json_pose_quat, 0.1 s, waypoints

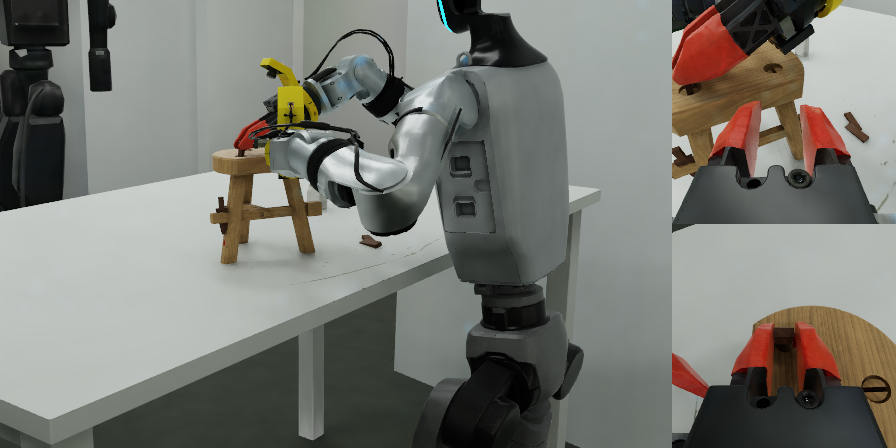R 316 138 173, 35 82 -45, 90 -43 -9, 12. L 241 124 160, 63 -75 -18, -76 -65 0, 25. Camera -548 1095 352, 57 -79 -23, -81 -59 1
{"right": {"position": [0.316, 0.138, 0.173], "rotation": [0.310, -0.733, -0.434, -0.422], "gripper": 0.012}, "left": {"position": [0.241, 0.124, 0.160], "rotation": [0.271, 0.697, -0.322, 0.581], "gripper": 0.025}}

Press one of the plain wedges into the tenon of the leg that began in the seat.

{"right": {"position": [0.315, 0.138, 0.170], "rotation": [0.310, -0.734, -0.433, -0.421], "gripper": 0.000}, "left": {"position": [0.241, 0.125, 0.159], "rotation": [0.270, 0.698, -0.319, 0.582]}}
